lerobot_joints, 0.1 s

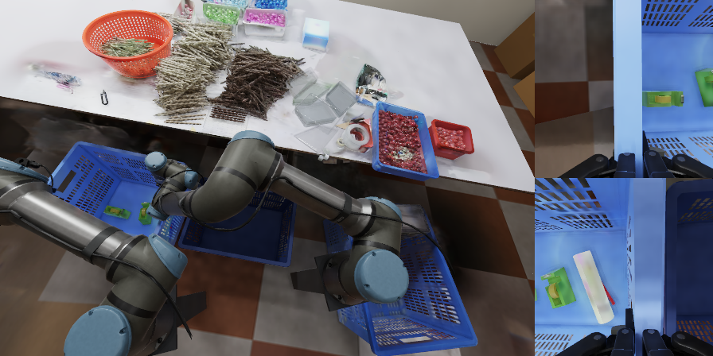R joints -31 -166 -61 -39 92 80, 521 315 -275, 2 6 -100, -36 -93 -7, 5. L joints -36 -172 -45 -54 83 76, 616 879 -276, 10 -12 -99, -36 -93 7, 6. Camera 50 13 739, 42 -16 -89, -19 -98 9
{"right_j1.pos": -31.4, "right_j2.pos": -166.4, "right_j3.pos": -60.6, "right_j4.pos": -38.8, "right_j5.pos": 92.0, "right_j6.pos": 80.0, "right_grip.pos": 6, "left_j1.pos": -35.8, "left_j2.pos": -171.8, "left_j3.pos": -45.3, "left_j4.pos": -54.4, "left_j5.pos": 82.7, "left_j6.pos": 75.6, "left_grip.pos": 6}

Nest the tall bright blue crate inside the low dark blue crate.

{"right_j1.pos": -31.4, "right_j2.pos": -164.4, "right_j3.pos": -62.0, "right_j4.pos": -39.6, "right_j5.pos": 92.0, "right_j6.pos": 80.0, "right_grip.pos": 0, "left_j1.pos": -35.8, "left_j2.pos": -169.7, "left_j3.pos": -47.0, "left_j4.pos": -54.8, "left_j5.pos": 82.7, "left_j6.pos": 75.6, "left_grip.pos": 0}
